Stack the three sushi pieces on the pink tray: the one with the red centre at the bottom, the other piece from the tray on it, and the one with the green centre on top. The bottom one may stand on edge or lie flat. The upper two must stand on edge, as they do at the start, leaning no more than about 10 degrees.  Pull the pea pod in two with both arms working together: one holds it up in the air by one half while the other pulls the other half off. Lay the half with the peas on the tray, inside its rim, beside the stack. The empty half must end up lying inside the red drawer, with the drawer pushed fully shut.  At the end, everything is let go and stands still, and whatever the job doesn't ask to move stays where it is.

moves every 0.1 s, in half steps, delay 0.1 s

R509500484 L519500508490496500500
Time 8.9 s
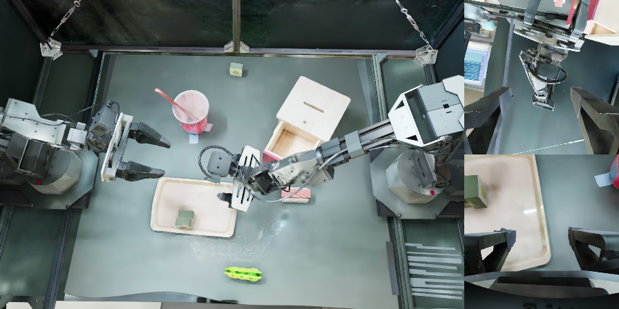C568 R489726323442579520477508403061 L463683322597520485511518598061

R519500469497498498500 L537496516481492499500
R529496445495496497500 L561492528473486496500
R535490432495496497500 L577482536469484493500
R523482446 L560480529476488493500
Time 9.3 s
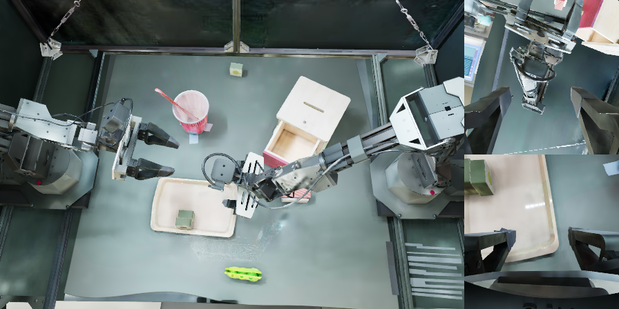C568 R494728316445581519479508403061 L470685324597520488505533594061

R524480444494496501495 L560478529475488490494
R532482440493496500495 L569478531472488488494
R526482452494498498500 L559478527476490488500
R527484443494496498500 L562478531476490486500
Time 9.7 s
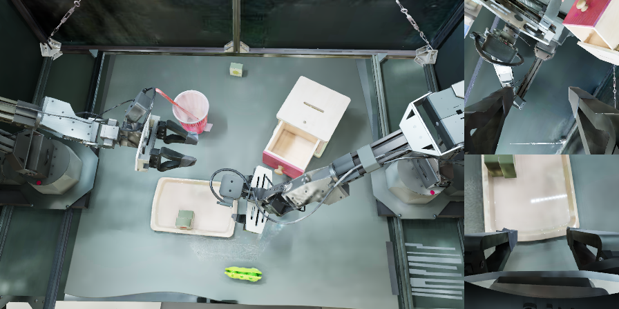C568 R500728307446583515482506402056 L480685329598516491500548588056

R532484437494496498500 L569476534470490484500
R527484448 L556476532478490487500
R528484442494496501500 L551474528481492485500
R532484440494496498500 L552476527480494484500
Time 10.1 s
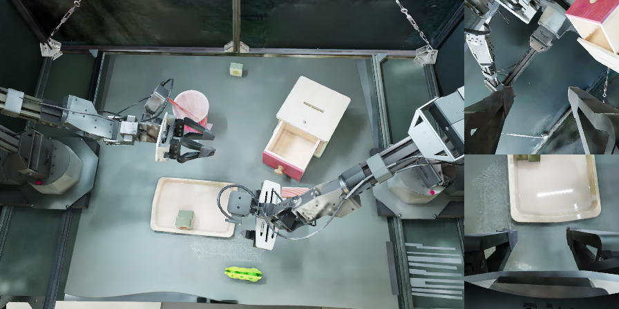C568 R505728298448585512484505401056 L490684332599510494498561579056

R525482449496498499500 L542476524483494486500
R524484451496496499500 L531476522489496488500
R521484456494498501500 L525476517494496488500
R521484456494498501500 L523476516494496488500
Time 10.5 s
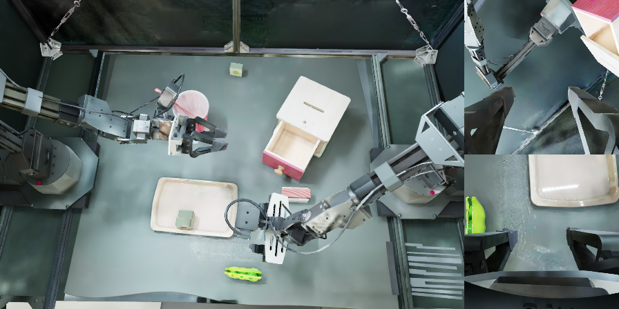C568 R509727290450586510487504401056 L495684335600506495500569573056

R514484469 L515476513497498491500
R513486475 L509474511471498492500
R510486478496500502500 L506476509450498495500
R510486475496498502500 L504476508447498495500
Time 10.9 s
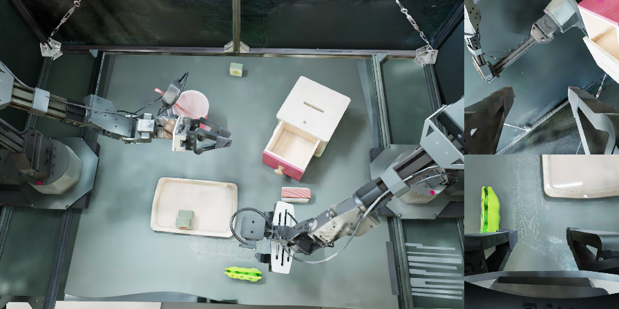C568 R512727285450586509488503401056 L497684335600504496499581559056

R509486477 L504478508455496495500
R507486483 L504478508467498494500
R507486483496500502500 L505478506452498496500
R505484482 L504478508435498496500
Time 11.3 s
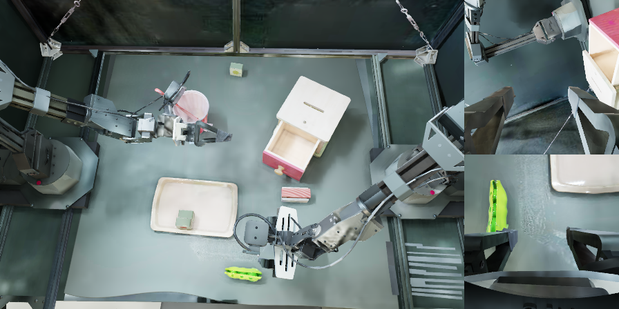C568 R514727283451587508489502401056 L497684335600504496498595532056

R506486480497498501500 L504478508425496496500
R504486483 L503478509452496496500
R499484487 L504478508482498495500
R497484491 L504478508497498493500
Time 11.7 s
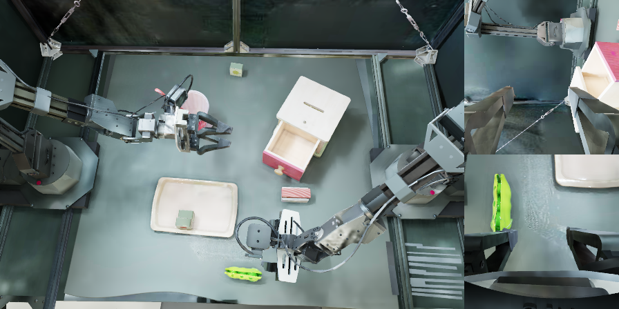C568 R515728281452587507489502401056 L497684336600504496496600499056

R494482491 L504478508502498494500
R493482493 L504480508502498494500
R493482493 L504478508502498494500
R495486494 L503480507502500494500
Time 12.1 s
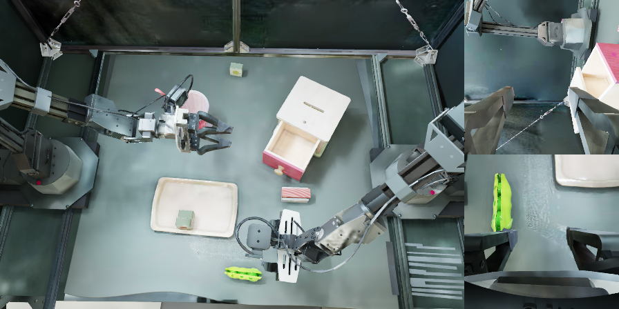C568 R515727281452587507489502401056 L497683336600503497497600498056

R495490494 L502484504
R498494496 L501490503
R499496497 L500492500
R498498499 L498494499
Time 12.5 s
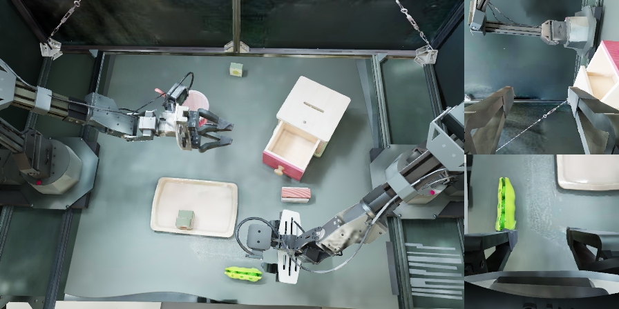C568 R515726280451587506489501401056 L497682337600502497498600499056

L498496499
hold
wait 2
R495506479
R491512457497500501500
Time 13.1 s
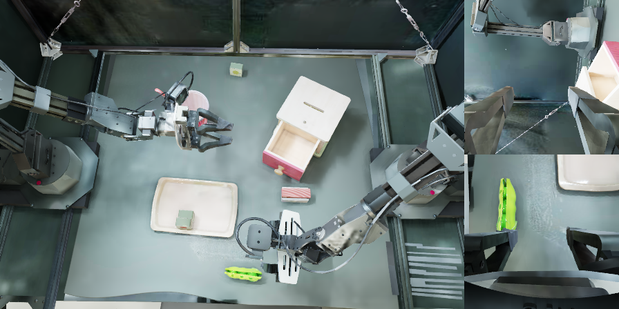C568 R514725279450586506489500401056 L497681336600501496499600499056

R487528438
R487538438
R489536449
R487538469
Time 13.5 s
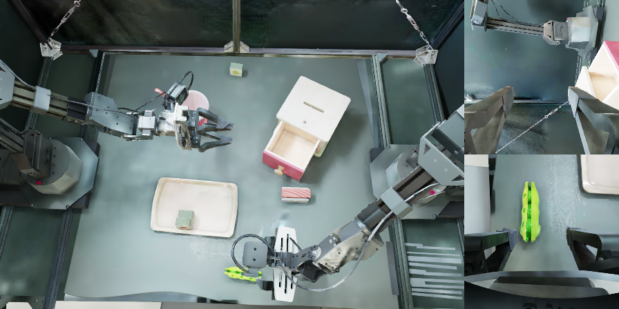C568 R512728269449586504490499400056 L497681337600501496499600499056

R486542488
R485540497
R486534500
R490530500
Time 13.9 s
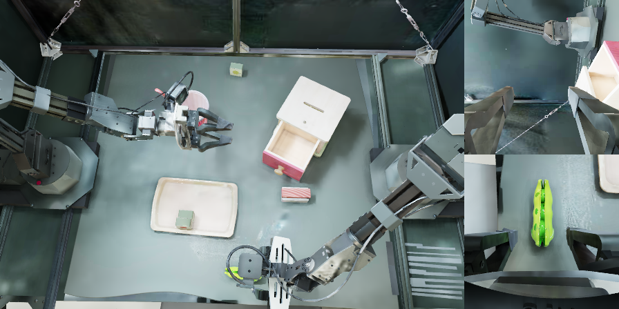C568 R509732266449586504491499400056 L497681337600501496499600499056

R489528505
R490528508
R489526509
R489528512
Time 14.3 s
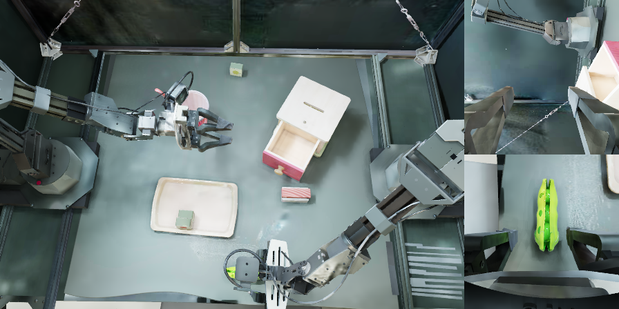C568 R508735265449586504492499400056 L497681337600501496499600499056

R492522511
R495518511
R496512509
R499512509
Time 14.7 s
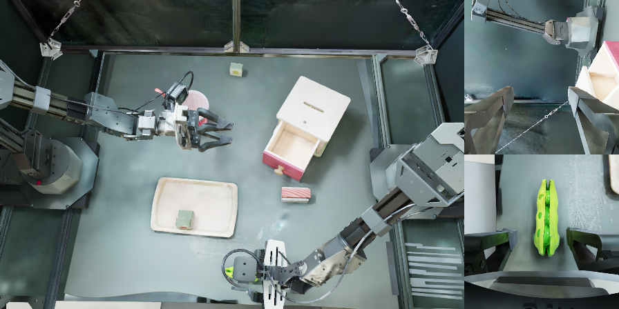C568 R507736265449586504492499400056 L497681337600501496499600499056

R498512510
R499512509
R499510509
R499506504
hold
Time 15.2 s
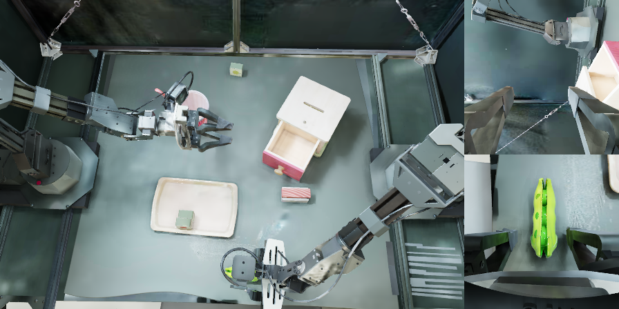C568 R507738266450587505490500400056 L497681337600501496499600499056

hold
hold
hold
R500500500500502500460
R502500501500502500460
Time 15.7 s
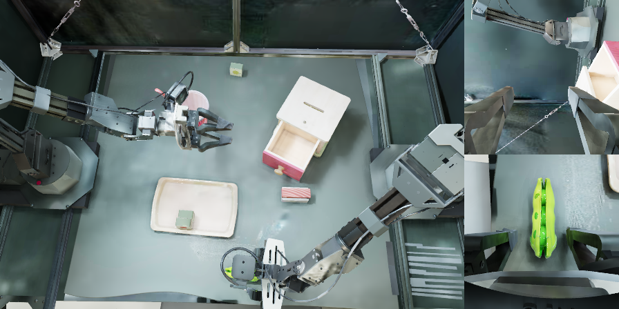C568 R507738266450587505490500401043 L497681337600501496499600499056

R500500500500500500460
R500500500500500500470
R500500500500500500470
R500500500500500500470
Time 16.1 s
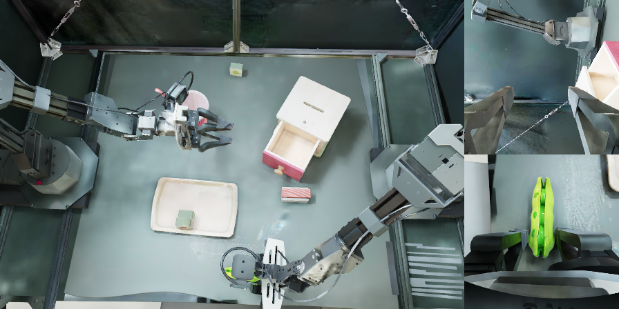C568 R507738267450587505489500401031 L497681337600501496499600499056

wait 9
R502468501
R501436503499504502490
R500410524499520504490
R498394542498534506490
R499404560499544504490
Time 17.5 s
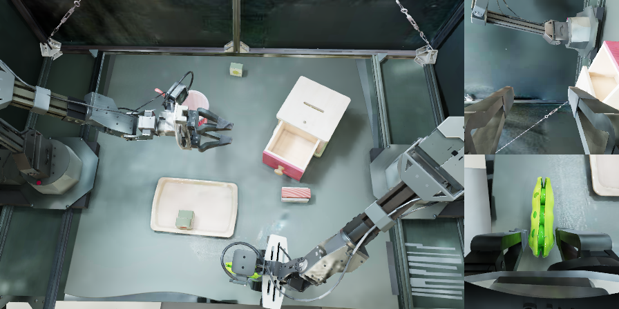C568 R508728271451587511480501402031 L497681337600501496499600499056

R500416573501546503490
R500426578500548500490
R501428579499548502490
R502428574499548502490
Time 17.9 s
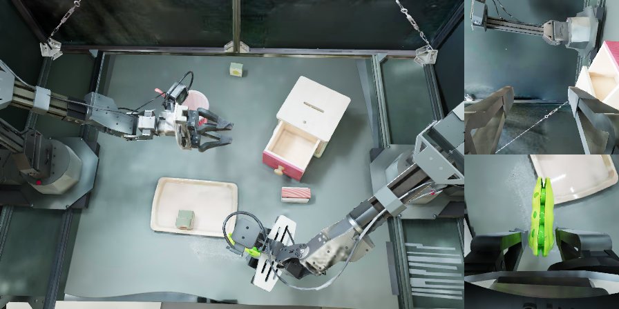C568 R508716284457586526452503412031 L497681337600501496499600499056

R503428573501546503490
R503432570501546503490
R503432570498546503490
R503434573498548503490
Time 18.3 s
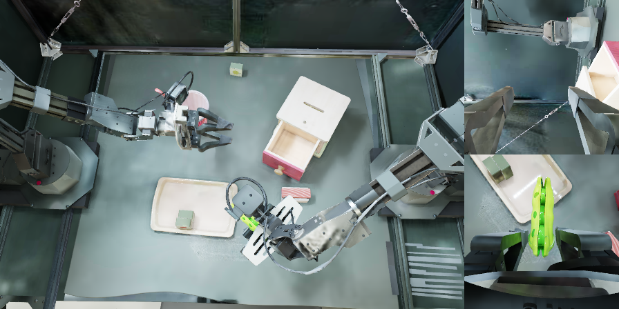C568 R508707296466586538429503429031 L497681337600501496499600499056

R504434571498548503490
R505436569499548502490
R505438567498546503490
R505438567498546503490
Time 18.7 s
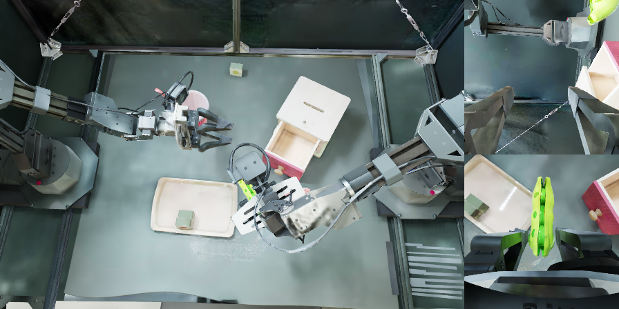C568 R509698308478586546412503453031 L497681337600501496499600499056

R505438567499548504490
R506440565498548503490
R506444565498546503490
R505452559499542502490
